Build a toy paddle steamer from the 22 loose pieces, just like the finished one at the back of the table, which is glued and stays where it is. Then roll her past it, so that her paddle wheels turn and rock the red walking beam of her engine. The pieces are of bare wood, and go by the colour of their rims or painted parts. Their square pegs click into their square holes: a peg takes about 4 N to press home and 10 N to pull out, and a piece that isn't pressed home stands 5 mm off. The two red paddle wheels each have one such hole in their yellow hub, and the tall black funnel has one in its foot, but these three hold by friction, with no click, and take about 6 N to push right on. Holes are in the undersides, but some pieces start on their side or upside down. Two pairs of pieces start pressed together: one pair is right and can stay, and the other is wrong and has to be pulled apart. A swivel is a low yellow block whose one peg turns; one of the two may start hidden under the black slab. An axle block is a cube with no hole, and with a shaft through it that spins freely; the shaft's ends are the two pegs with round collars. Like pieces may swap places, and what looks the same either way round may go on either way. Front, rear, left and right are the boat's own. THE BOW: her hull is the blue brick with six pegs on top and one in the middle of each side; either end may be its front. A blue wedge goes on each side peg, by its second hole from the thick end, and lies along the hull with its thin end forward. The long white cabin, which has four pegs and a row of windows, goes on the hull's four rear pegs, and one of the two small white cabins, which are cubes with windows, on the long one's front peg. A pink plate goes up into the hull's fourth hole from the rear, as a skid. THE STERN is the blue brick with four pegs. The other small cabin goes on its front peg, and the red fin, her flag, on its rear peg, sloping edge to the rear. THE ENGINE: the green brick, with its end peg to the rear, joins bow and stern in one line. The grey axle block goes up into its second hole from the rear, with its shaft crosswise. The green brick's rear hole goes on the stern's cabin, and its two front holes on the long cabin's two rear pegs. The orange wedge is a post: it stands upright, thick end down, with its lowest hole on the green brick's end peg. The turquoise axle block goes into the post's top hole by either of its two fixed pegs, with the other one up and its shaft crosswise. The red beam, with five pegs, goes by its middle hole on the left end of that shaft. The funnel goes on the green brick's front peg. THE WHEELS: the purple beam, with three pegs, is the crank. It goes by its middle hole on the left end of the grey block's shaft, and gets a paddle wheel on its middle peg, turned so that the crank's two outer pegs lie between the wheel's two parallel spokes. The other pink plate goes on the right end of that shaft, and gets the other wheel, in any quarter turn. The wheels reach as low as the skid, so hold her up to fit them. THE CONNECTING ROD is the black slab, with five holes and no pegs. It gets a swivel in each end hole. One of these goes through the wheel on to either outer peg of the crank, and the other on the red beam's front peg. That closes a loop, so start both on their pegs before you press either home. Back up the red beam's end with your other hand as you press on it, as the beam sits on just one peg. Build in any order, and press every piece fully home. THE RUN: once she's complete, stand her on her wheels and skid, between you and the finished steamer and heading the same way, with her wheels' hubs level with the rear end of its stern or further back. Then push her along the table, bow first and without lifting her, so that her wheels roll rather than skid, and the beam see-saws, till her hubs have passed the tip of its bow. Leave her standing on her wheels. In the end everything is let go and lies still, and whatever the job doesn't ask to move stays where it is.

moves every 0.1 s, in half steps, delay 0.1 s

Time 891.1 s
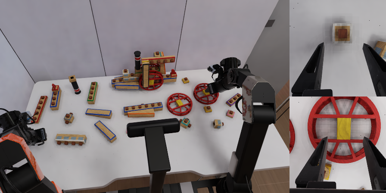C551 R582695416482586547594501535048 L386696352484586548595500531055

R494534511
R496532512
R496532514
R496530512
R496528512
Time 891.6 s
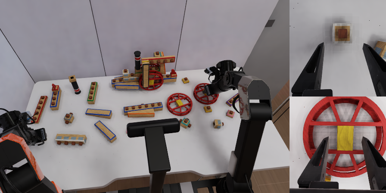C551 R580701419482586547594501535047 L386696352484586548595500531055

R499520506
R502512500
R502504500
hold
hold
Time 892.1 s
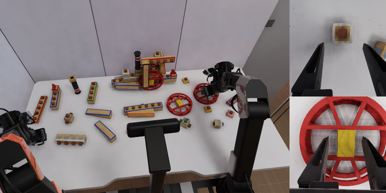C551 R580704420482587546594501535047 L386696352484586548595500531055

R502502500500502498460
R502502500500500500460
R500500500500500500469
R500500500500500500477
R500500500500500500477
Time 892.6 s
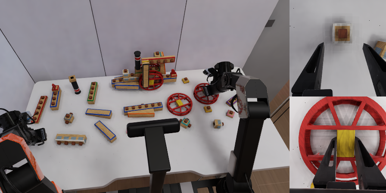C551 R580704420483587547594500534024 L386696352484586548595500531055

R500500500500500500477
R498478500
R496458499502498502490
R496452501
R499452504
R499468504
R499482504
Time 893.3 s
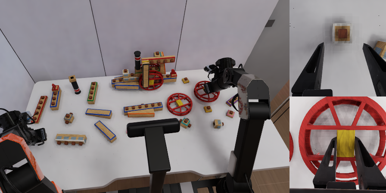C551 R580698420482587546594502535024 L386696352484586548595500531055

R500492500
R500494500
R500494500
R500494500
R500496500
hold
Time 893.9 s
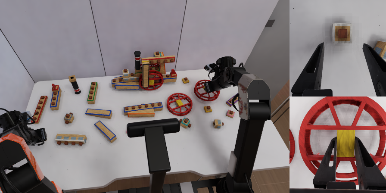C551 R580697420482587546594501535024 L386696352484586548595500531055

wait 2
R524492499498494498490
R549484498496490497490
R583472495496488497490
R600464489496482497490
R614478477498480500490
